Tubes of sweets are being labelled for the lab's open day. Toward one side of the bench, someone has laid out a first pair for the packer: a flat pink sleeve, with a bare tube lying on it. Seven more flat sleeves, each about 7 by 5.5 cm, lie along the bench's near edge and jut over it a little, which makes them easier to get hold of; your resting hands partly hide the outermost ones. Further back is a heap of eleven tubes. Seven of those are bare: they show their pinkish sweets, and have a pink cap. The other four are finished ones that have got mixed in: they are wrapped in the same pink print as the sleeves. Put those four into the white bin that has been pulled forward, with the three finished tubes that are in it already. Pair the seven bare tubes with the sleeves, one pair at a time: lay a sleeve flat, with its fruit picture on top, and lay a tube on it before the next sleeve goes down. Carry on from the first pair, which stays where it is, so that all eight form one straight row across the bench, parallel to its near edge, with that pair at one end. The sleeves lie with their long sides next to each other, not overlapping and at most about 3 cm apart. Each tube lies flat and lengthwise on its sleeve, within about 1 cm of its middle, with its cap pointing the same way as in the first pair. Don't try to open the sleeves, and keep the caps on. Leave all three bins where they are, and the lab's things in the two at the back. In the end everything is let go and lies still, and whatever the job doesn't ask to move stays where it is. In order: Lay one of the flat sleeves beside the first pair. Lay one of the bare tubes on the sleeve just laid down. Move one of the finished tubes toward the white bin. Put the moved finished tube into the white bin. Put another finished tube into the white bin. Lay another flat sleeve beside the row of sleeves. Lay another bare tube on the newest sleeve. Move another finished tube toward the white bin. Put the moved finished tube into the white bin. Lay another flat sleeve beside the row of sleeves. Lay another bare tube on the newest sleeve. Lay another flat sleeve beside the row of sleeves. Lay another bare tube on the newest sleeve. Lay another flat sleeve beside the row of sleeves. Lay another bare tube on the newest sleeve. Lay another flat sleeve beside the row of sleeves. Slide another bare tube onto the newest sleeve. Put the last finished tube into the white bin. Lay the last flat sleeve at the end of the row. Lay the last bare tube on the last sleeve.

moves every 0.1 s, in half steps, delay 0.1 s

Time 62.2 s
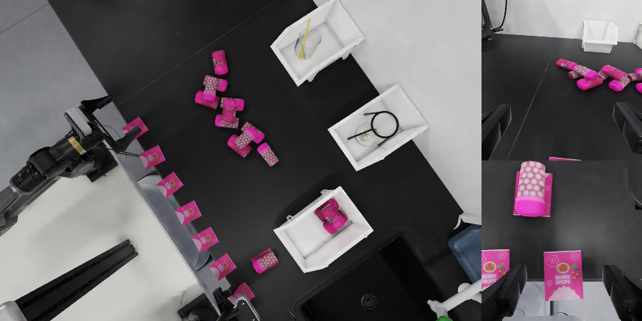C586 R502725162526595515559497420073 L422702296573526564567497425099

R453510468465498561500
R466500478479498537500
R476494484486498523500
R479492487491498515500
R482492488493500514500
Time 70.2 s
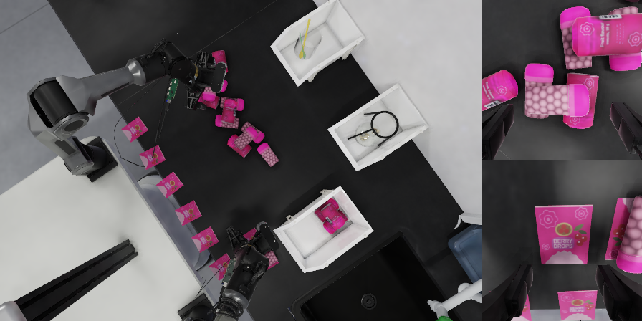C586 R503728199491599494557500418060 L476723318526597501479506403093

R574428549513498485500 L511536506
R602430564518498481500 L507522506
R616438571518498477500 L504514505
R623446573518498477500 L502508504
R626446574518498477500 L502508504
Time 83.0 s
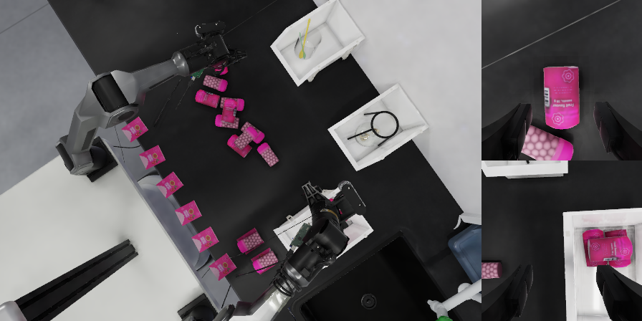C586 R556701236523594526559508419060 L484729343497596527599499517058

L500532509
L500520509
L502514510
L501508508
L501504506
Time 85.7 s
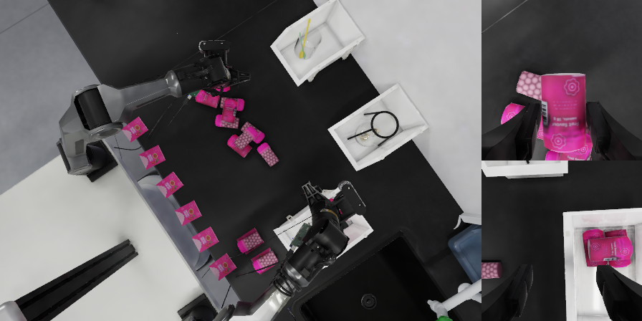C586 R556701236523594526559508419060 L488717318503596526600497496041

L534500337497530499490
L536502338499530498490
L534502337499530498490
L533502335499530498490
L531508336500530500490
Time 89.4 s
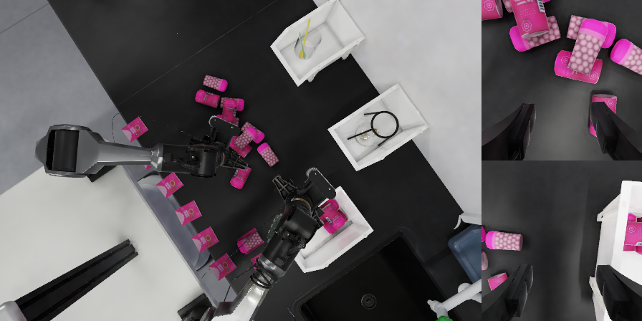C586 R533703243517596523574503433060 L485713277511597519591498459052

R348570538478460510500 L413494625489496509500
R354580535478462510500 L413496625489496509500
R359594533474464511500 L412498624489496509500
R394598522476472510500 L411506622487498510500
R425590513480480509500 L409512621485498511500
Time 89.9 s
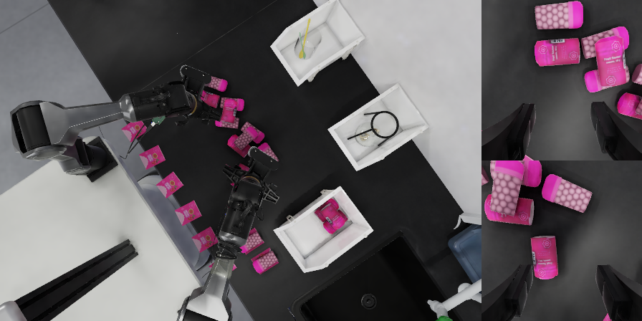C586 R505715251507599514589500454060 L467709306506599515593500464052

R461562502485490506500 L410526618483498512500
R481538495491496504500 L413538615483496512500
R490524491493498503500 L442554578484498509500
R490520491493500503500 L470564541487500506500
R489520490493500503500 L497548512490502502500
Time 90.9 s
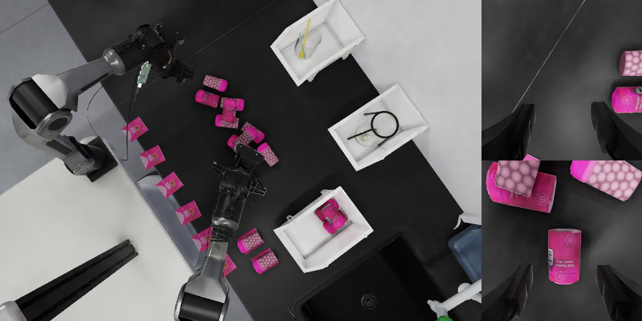C586 R500723252504600509591501458060 L450718328498600507594504466052

R498500496 L506512493
L503508497
L501504497
hold
hold
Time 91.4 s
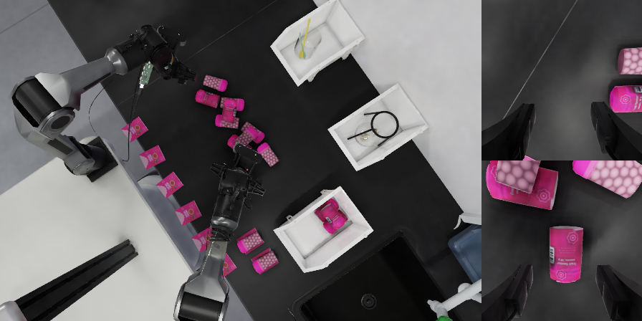C586 R500723251503600508591500458060 L450719327498600505594503466052

hold
R503516501500502500495
R503532503500502500495
R504548505
R505556507500502500500
R505548507
R505536507
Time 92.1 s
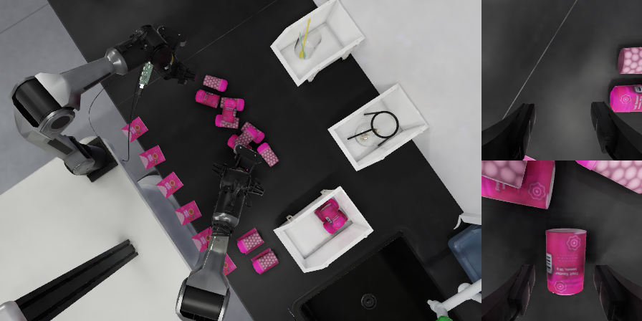C586 R500731251503600506590500457056 L450719327498600505594503466052

R504518505
R504508505
R504502505
R503502503
R503502503
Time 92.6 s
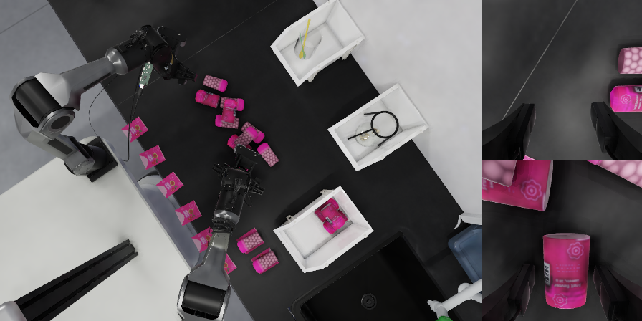C586 R500734251503600506590500457056 L450719327498600505594503466052

R503502503
R503500503
hold
hold
hold
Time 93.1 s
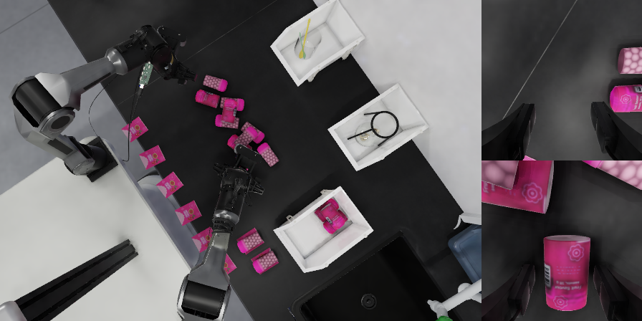C586 R500734252503600507590500457056 L450719327498600505594503466052

hold
R502500499499500498493
R502500499499500498493
R502500499500500500486
R502500499500500500486
R502488499499500498486
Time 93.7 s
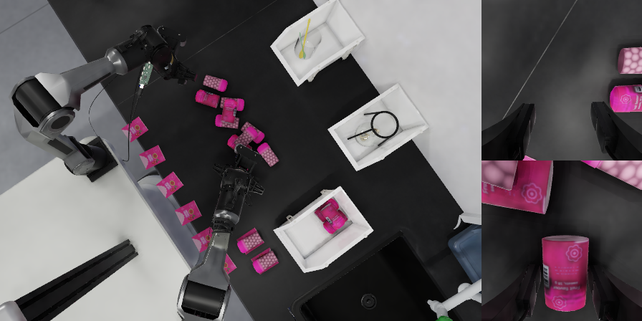C586 R500734252503600507590500456041 L450719327498600505594503466052

R501476497502500499486
R504446494502498499493
R508418492504496498493
R536386473508478492493
R563368455512462488490
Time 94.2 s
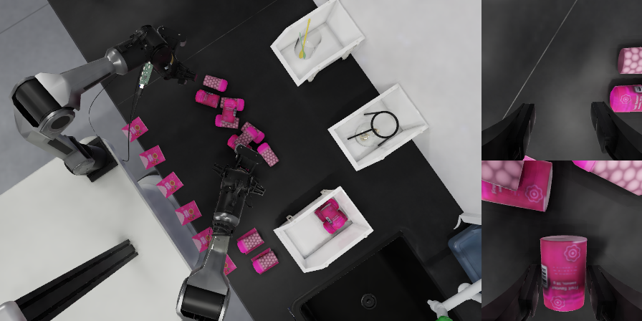C586 R501726251503600508591500459041 L450719327498600505594503466052

R595380432512442484490
R612402416511430480490
R618422409507424477490
R614432411507422475490
R612434416506422473490
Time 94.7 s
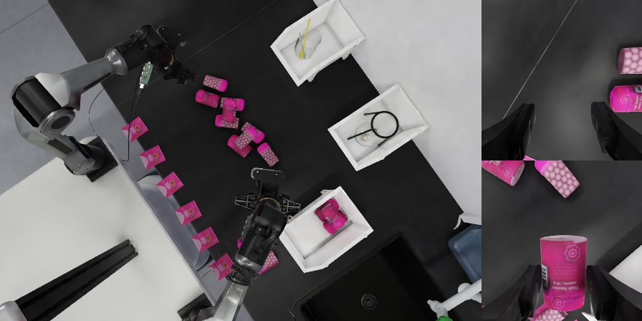C586 R522707236509598518600492497041 L450719327498600505594503466052

R609436420506424473490
R606456423505426476490
R604474424503426477490
R581498445502442484490
R555516467500458491490
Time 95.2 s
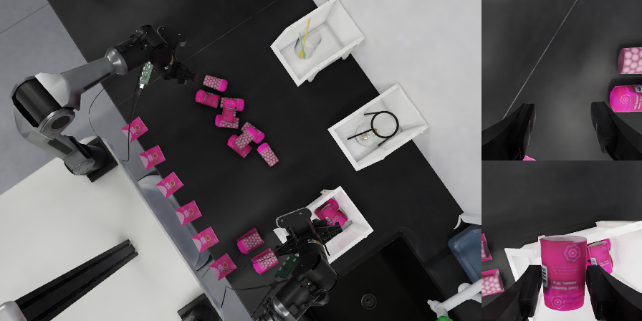C586 R546699217512596525586477546041 L450719327498600505594503466052

R527516492501478497490
R510510509504488500490
R504500514504496500490
R502498514507498501490
R502498514507500501490
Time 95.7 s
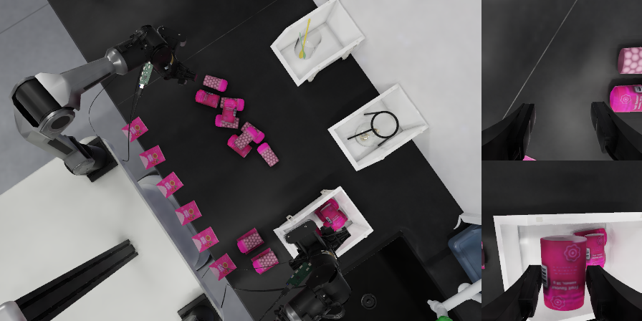C586 R551701213511596525578476558041 L450719327498600505594503466052

R502498514
R503498512
R503498507
R502498504
hold
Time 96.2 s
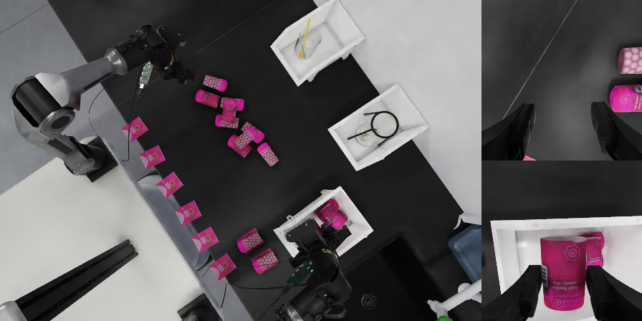C586 R551701215510596528578475557041 L450719327498600505594503466052

hold
hold
R505526491498498510490
R508556483498496520490
R507600482497494532490
R501632482493492540490
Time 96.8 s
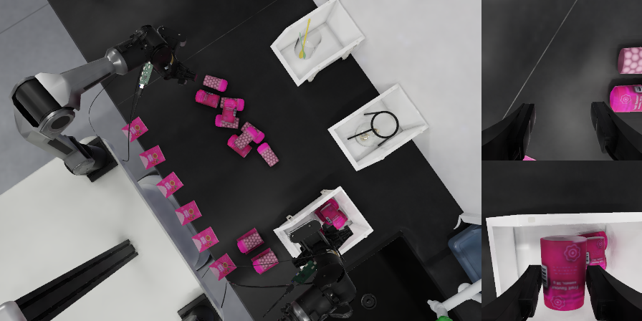C586 R553706214505596528579479558041 L450719327498600505594503466052

R491628489490494537490
R482612495489494529490
R483574501493496518490
R484548503495496513490
R483522501498496510490
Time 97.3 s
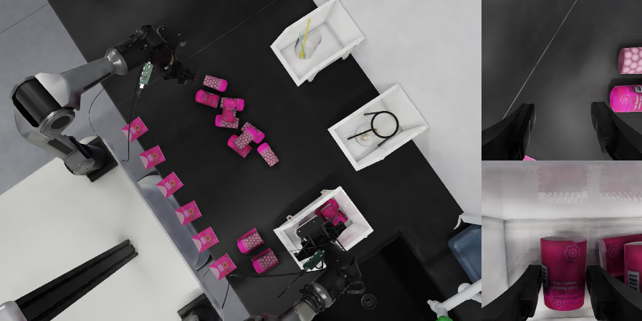C586 R554731212487596523580497560041 L450719327498600505594503466052

R482506499499498507490
R483498501498498505490
R482498499498498505490
R482498499498498505490
R482498499498498505490
R484498498498498505490
R485500496498498505490
R486500497
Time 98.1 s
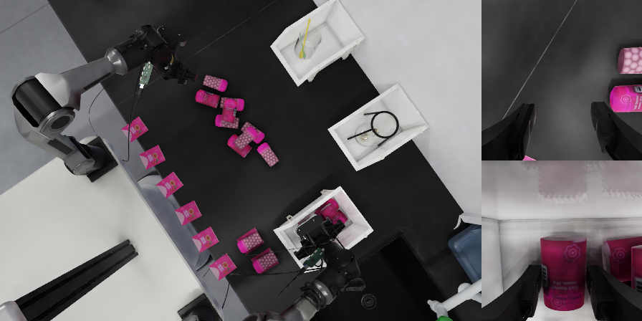C586 R554732213486596523580497560041 L450719327498600505594503466052

R488498499
R490500498
R495500498
hold
hold
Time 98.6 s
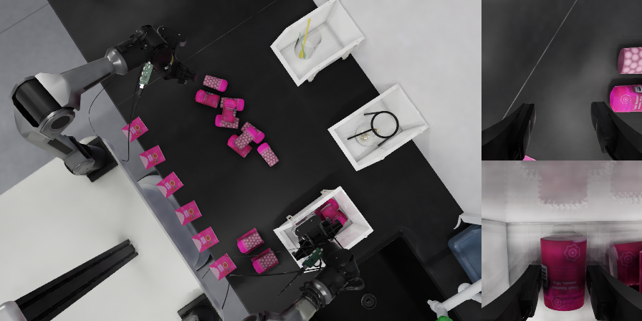C586 R552732212484596522579499561041 L450719327498600505594503466052

hold
R500498500500500500514
R500498500500500500510
R502488499502500499505
R506476499503502497500
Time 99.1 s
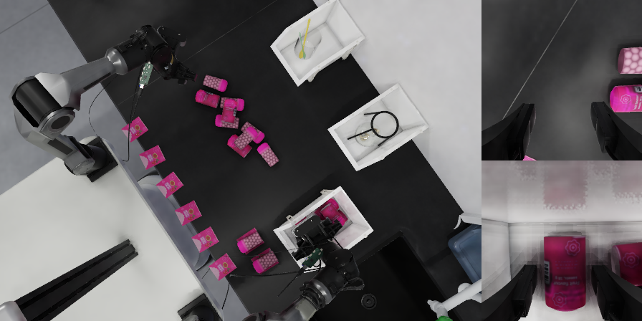C586 R552732212483596522579500561050 L450719327498600505594503466052

R505448498507502490500
R508424499509502485500
R506388504510506474500
R504364509512508462500
R490354526511512460500
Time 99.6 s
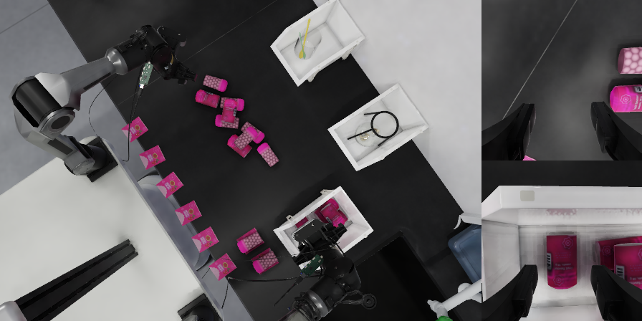C586 R552718212492596527579490560050 L450719327498600505594503466052

R479354546510514463500
R457394582514524481500
R441430609518532496500
R427468628522538506500
R425488638524540509500
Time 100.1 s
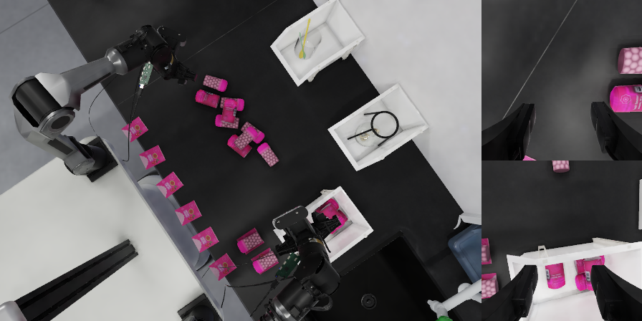C586 R537695228506594532586478547050 L450719327498600505594503466052

R427498643526540510500
R431506648526540510500
R433512651527540512500
R431510652529540511500
R430506655529538511500
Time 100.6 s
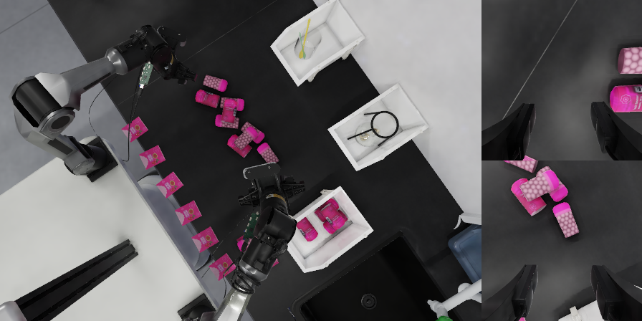C586 R517699254504592540597487521050 L450719327498600505594503466052

R428502656531538511500
R428504656532538512500
R428508656532536514500
R431520652532534514500
R434528649534534513500
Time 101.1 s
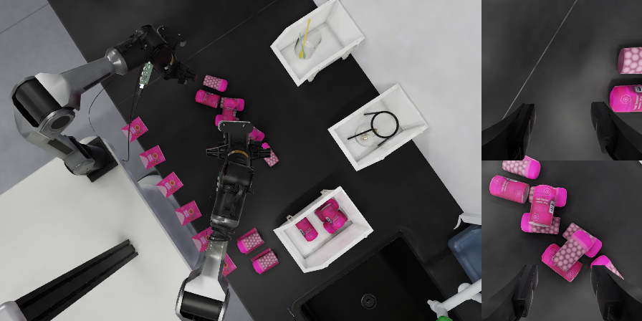C586 R496708281502589546600500495050 L450719327498600505594503466052

R456524620531526506500
R476514591529518502500
R500486561527510497500
R515460548527506492500
R519446540526504491500
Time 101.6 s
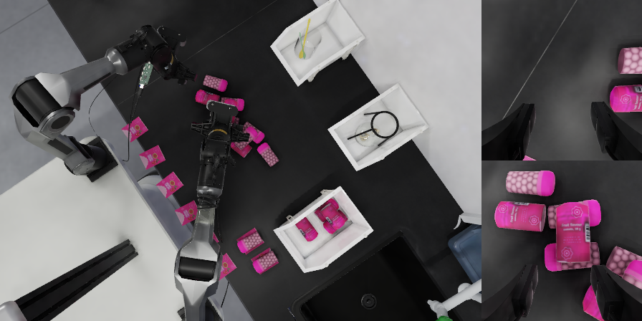C586 R487721292502588547598507482050 L450719327498600505594503466052

R519442538526502489500
R518444536526500489500
R518444536526500489500
R514450531522500490500
R510458522517500495500
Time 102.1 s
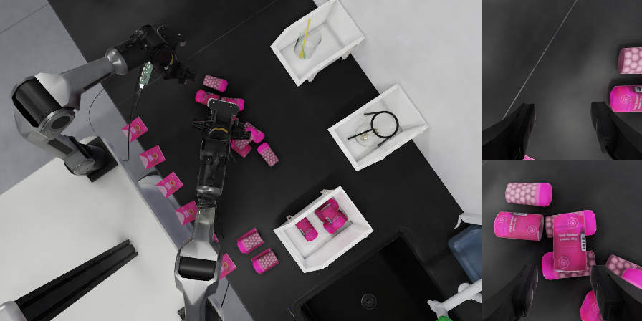C586 R489719295505586552598505482050 L450719327498600505594503466052

R504470514510500498500
R501482508
R502492504
hold
R501504497
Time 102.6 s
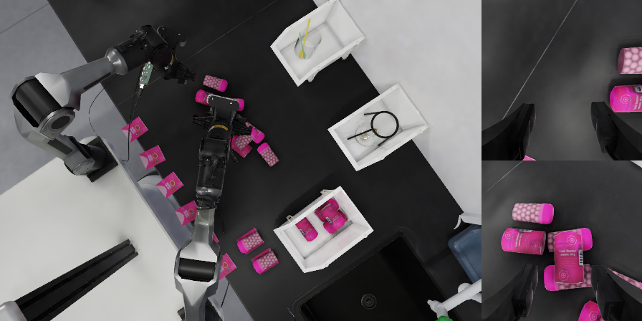C586 R490714297506582557598505483050 L450719327498600505594503466052

R501504497
R501504497
R501504497
R501504497
hold
R504524509500498496507
R509546520498496490507
R512566532498496490500
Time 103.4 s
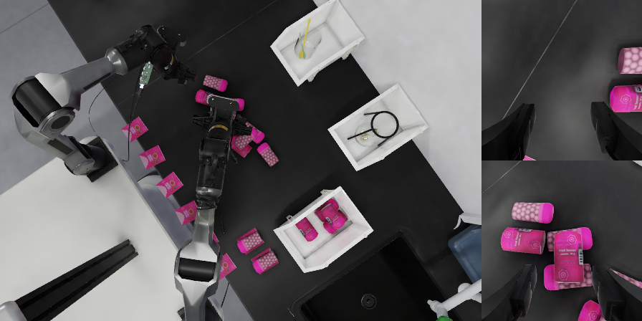C586 R490716298507582557598503483056 L450719327498600505594503466052

R511578539499496492500
R504564533499496494500
R502544525
R501518517
R498504510
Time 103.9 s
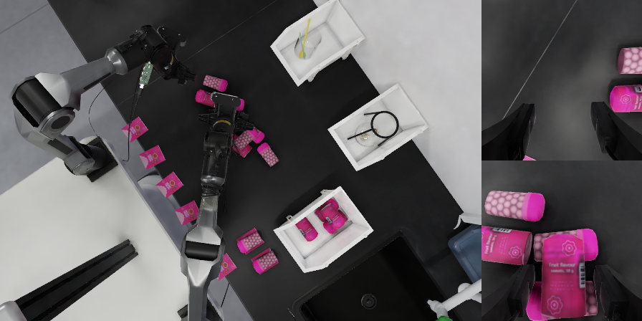C586 R492729303509583555599500484056 L450719327498600505594503466052

R496498506
R497498503
R497498503
R497498503
R497500503
R497500503
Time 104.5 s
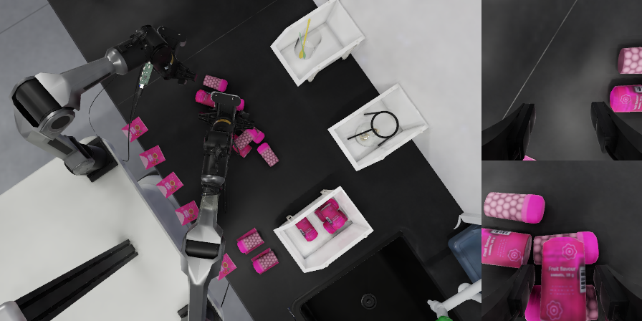C586 R492728303509583555599499485056 L450719327498600505594503466052

hold
hold
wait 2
R500500500500500500493
R500498500500500500493
R500498500500500500486
